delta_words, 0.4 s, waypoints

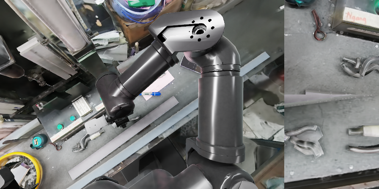R -107 683 23, -13 99 -6, -44 0 90, 51. L -463 631 -205, 22 95 21, 70 0 -71, 107. Camera 758, 0 98 20, 100 0 0

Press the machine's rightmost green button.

R right 14 up 59 away 65 tipnear 4 cw 24 tipleft 19 close 6 L right 0 close 1
